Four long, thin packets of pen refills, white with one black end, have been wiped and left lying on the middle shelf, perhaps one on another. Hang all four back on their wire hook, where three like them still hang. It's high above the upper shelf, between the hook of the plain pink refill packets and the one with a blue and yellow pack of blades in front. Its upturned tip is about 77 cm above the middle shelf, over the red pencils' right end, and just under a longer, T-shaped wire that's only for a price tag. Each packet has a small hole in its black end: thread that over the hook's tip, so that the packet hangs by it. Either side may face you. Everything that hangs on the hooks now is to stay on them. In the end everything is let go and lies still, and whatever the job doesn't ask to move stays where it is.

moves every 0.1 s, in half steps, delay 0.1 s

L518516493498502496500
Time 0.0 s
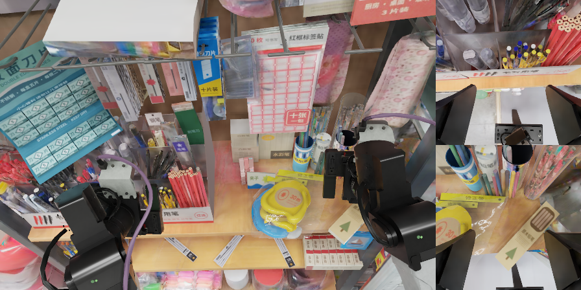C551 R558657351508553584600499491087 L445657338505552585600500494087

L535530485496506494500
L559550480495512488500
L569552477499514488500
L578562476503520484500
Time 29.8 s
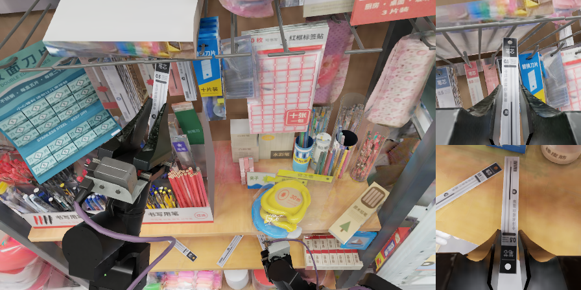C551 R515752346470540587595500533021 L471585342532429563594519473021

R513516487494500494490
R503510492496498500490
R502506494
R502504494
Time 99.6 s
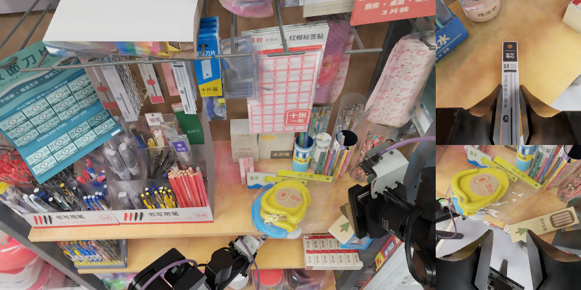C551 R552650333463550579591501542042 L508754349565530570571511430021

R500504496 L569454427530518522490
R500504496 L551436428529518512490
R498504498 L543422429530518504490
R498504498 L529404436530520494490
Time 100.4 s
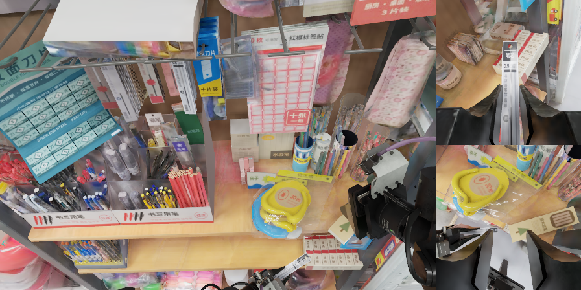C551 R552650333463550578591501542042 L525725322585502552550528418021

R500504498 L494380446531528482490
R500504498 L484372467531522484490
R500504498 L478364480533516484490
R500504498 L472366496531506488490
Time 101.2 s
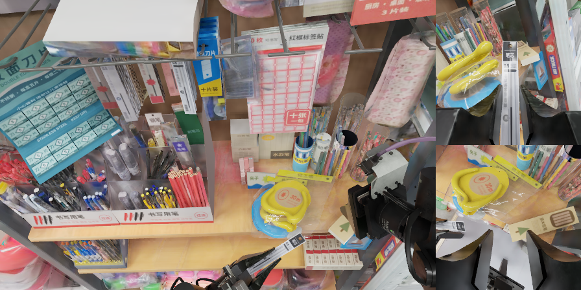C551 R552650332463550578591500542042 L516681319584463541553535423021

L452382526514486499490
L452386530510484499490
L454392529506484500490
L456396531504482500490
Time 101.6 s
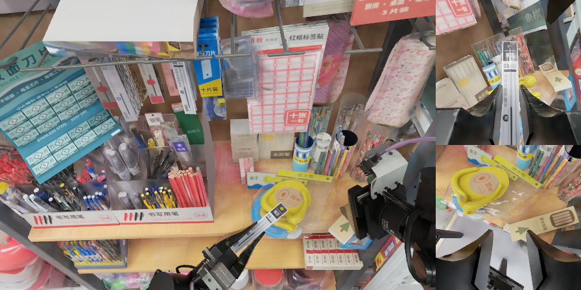C551 R552651332463550578590500543042 L507660325575454547564536432021

L458400531500482498490
L454398529498482496490
L448394528498482494490
L444390526498482494490
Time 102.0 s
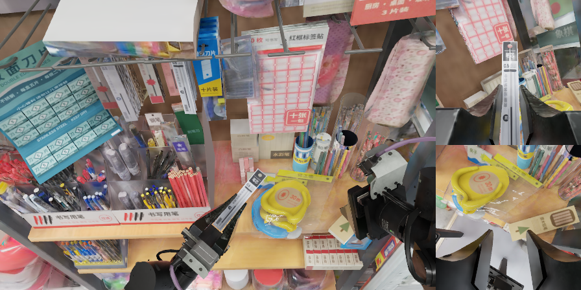C551 R552651332463551578590500543042 L498640332565448555575534443021

L446392524497482492490
L449394520497482492490
L451396520497482492490
L447398520497482492490
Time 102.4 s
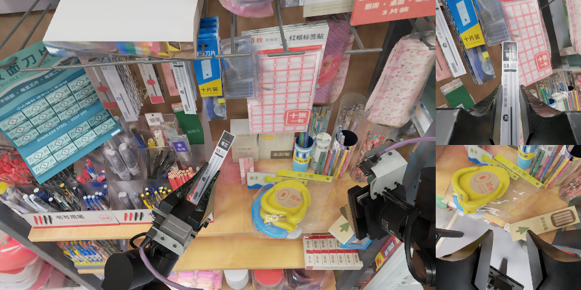C551 R552651332463551578590500543042 L487619336552440561585529456021

L443398520497480492490
L451408518495484492490
L459418513495486492490
L469438512494490494490
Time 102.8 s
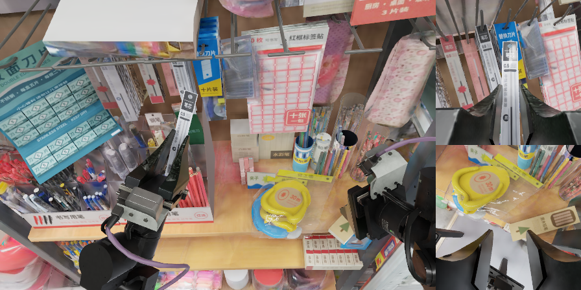C551 R552651332463551578590500543042 L476599339538433564593523470021

L473454514492492497490
L487482511490496499490
L499502508490500501490
L500504494496502500490
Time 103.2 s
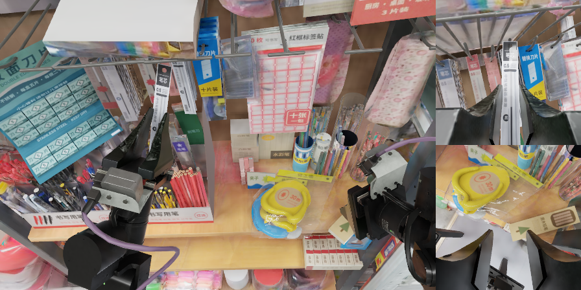C551 R552651332463551578590500543042 L471589341530430565595520477021

L493492484502500498490
L495492484
L495492484
L495494484
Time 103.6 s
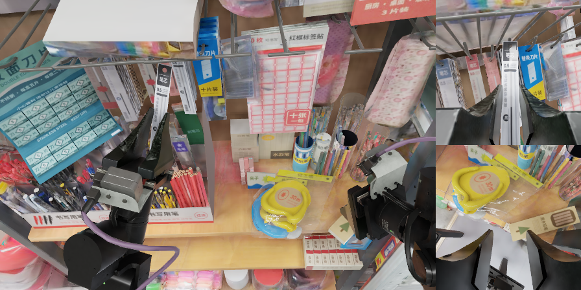C551 R552651332463551578590500543042 L471589341530430565595519476021

L495494484
L497494484
L497494484
L497494484
L495494484
L495494484
L495494484
L497494484
L497494484
L495494484
L495480492504500500490
L498468498506500498490
L500460502508500497490
L502460506506500498490
L502474502
L499482492
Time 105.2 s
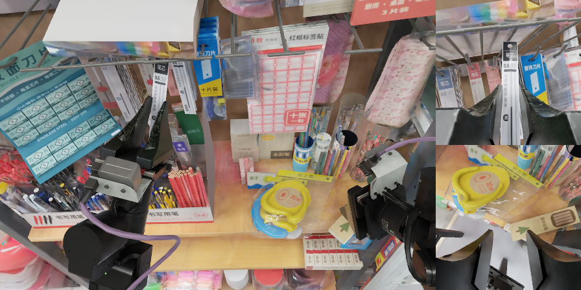C551 R552651332463551578590500543042 L472584343529428563596518477021

L499496490
L499502492498500502490
L499504492
L499504492
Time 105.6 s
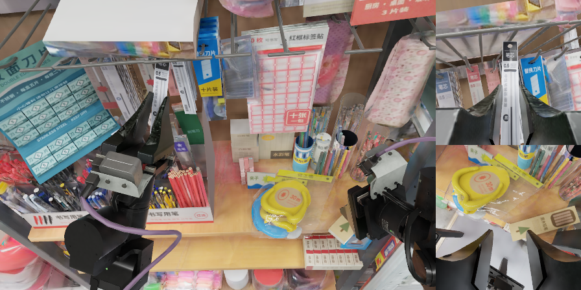C551 R552651332463551578590500543042 L472583344529428563596518477021

L499504492
L499504492
L499504492
L499504492
L500504494
L499504492
L499504492
L500504494
L500504494
L499504492
L499504492
L499504486500500500490
L497502480502502500490
L504514502496502500490
L512522527492502503490
L514522531490502503490
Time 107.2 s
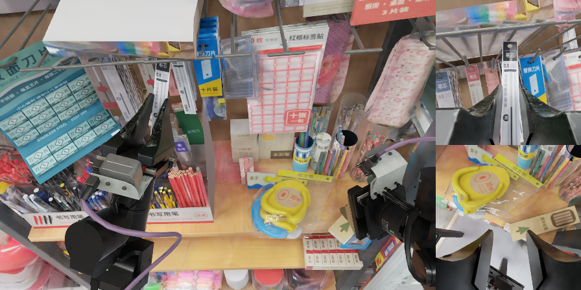C551 R552651332463551578590500543042 L472584343529428562595518476021

L513524535490500503490
L511524535488500503490
L509524535488498505490
L508526533488498505490
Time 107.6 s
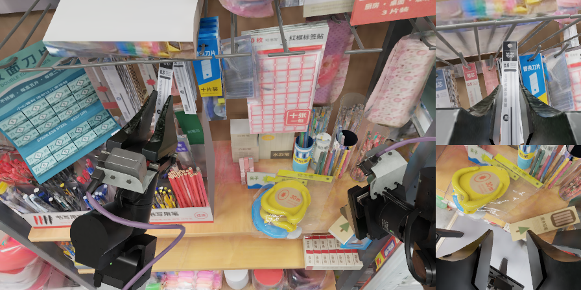C551 R552651332463551578590500543042 L473584346529428563595518476021

L508526531488498505490
L508526529488498505490
L508524525488498505490
L508526525488498505490
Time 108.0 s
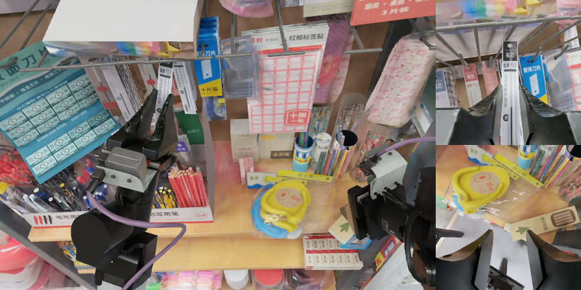C551 R552651332463551578590500543042 L473584346529427562595518476021

L508526525488498505490
L508526525488498505490
L508526527488498505490
L506526526488498505490
L506526526488498505490
L508526525488500505490
L508526525488500505490
L508526525488498505490
L506526526488498505490
L508526525488498505490
L508526525488500505490
L508526525488500505490
L500514498494500502490
L490502473502500498490
L495510486500500500490
L502516504496500502490
L507514514
L507512516494500502490
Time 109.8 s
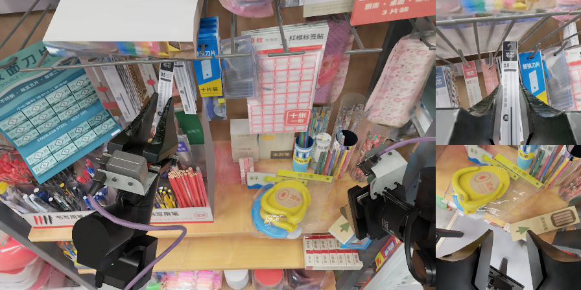C551 R552651332463551578590500543042 L473586346529428563595518476021

L505510520
L504512524494498502490
L503510518
L501506508
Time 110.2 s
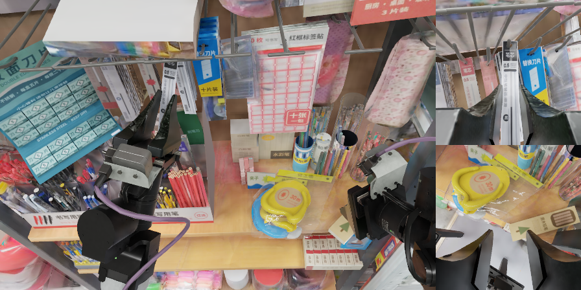C551 R552651332463551578590500543042 L474587349530429564595518476021

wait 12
L495506508498496500490
L493508517500494500490
L496512524510494497490
L500514528520496495490
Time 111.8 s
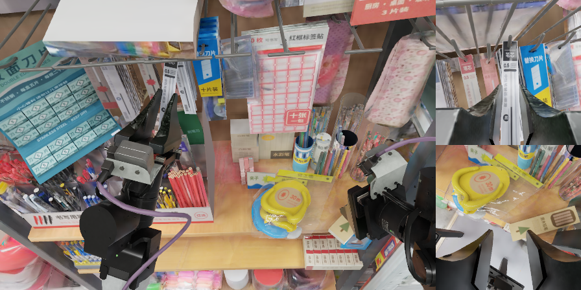C551 R552651332463551578590500543042 L474588350529430565596518477021

L502512530527498492490
L502506526531498492490
L501502520522498494490
L501500514514500495490
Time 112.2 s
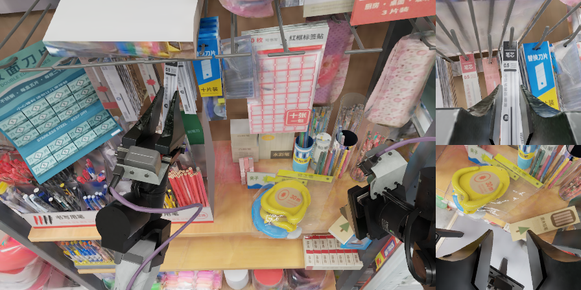C551 R552651332463551578590500543042 L474590354526422557597518481021

L501500508508500497515
L500500506504500498515
L500500504504500498512
hold
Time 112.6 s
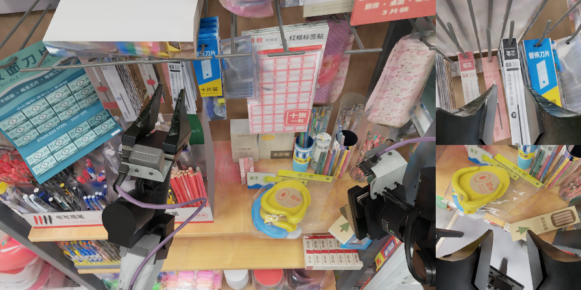C551 R552651332463551578590500543042 L474591357525421556597517481034

hold
L500494500
L495500480506500498500
L489504463
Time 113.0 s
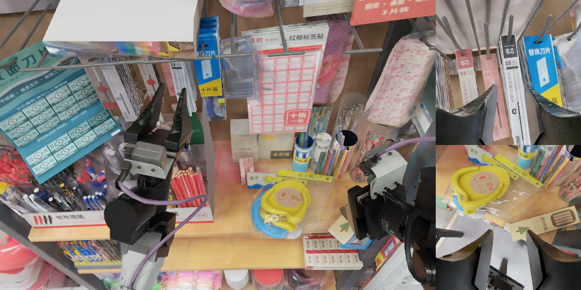C551 R552651332463551578590500543042 L474592358525421557597518481034

L481508435506500498500
L475504410510500497500
L473502402514502495500
L477508409516502497500
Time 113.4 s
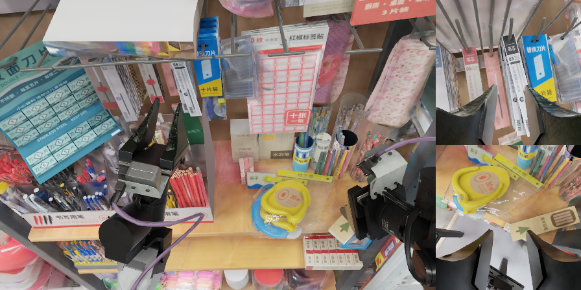C551 R552651332463551578590500543042 L472594349525420555597517482034

L485510435514502497500
L490508449512504497500
L496502468510502497500
L496494476510502497500
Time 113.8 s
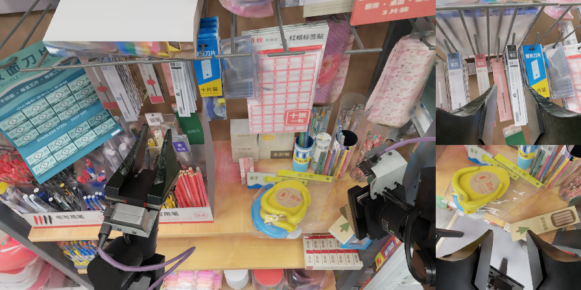C551 R552651332463551578590500543042 L469596338524417551597517482034

L497488480510502497500
L497490484508502499500
L499492484506502500500
L501492486506502500500
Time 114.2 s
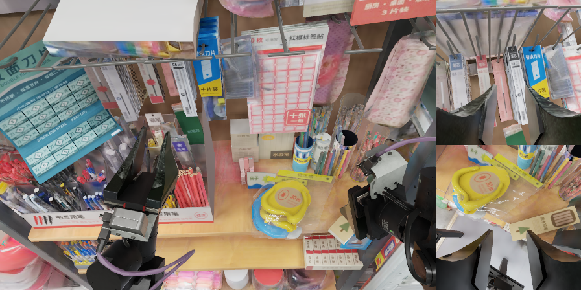C551 R552651332463551578590500543042 L468596338523416550597517483034

L501492486506504500500
L501492486506504500500
L501492486506504500500
L503492486506504498500
L501492484506504498500
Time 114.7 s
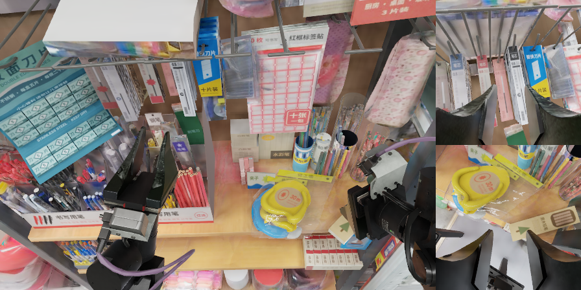C551 R552651332463551578590500543042 L468596338523416550597517483034

L501492486506504498500
L501492486506504500500
L501492486506504500500
L501492486506504498500
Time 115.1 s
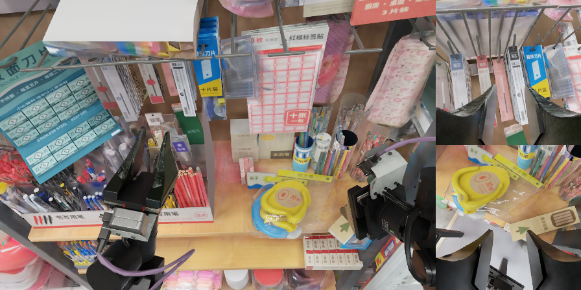C551 R552651332463551578590500543042 L468596338523416550597517483034

L501492486506504498500
L501492484506504498500
L501492486506504498500
L501492486506504498500
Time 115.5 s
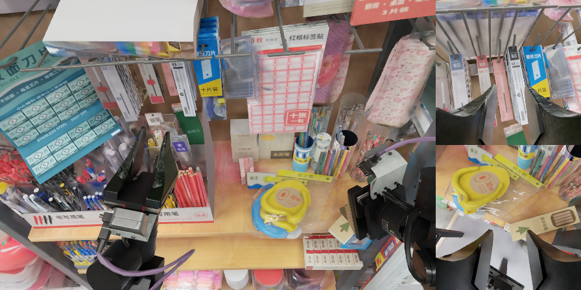C551 R552651332463551578590500543042 L468596338523416550597517483034

L499492486506502498500
L499492486506502498500
L499492486506502498500
L501492486506504500500
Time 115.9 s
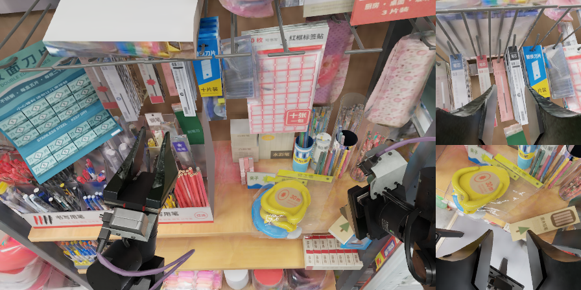C551 R552651332463551578590500543042 L468596338523416550597517483034

L501492486506504500500
done
